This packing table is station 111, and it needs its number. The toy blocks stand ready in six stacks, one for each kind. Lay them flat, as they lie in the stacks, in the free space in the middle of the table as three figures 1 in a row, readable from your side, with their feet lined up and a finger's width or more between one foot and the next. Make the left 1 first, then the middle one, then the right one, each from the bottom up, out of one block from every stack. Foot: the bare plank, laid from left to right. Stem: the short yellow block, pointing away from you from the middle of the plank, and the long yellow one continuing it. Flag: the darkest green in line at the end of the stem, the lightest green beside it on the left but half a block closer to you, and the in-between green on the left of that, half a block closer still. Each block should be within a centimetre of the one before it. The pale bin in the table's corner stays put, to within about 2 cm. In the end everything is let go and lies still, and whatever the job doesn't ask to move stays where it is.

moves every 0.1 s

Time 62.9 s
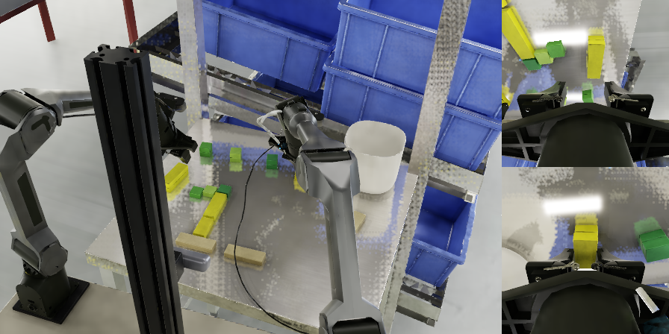C538 R531717518518592535414498551026 L452700507519591537411500546054

R494468493506500501490
R490464485506500501490
R475475464504499501490
R464485447502498500490
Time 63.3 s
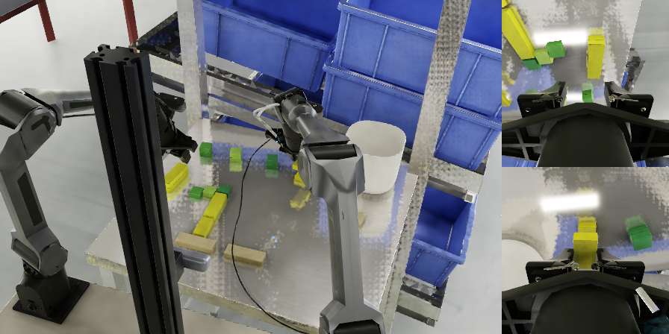C538 R527707510518591538414496550026 L452700507519591537411500546054

R457495436502497500490
R455501433502496500490
R456504433504494501490
R457507433504492502490
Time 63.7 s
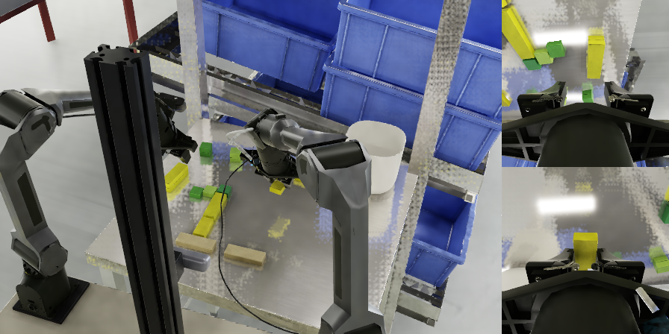C538 R513706487515590540411494546026 L452700507519591537411500546054

R457508433505490503490
R457510432504489504490
R466516447502490502490
R476522462499492500490
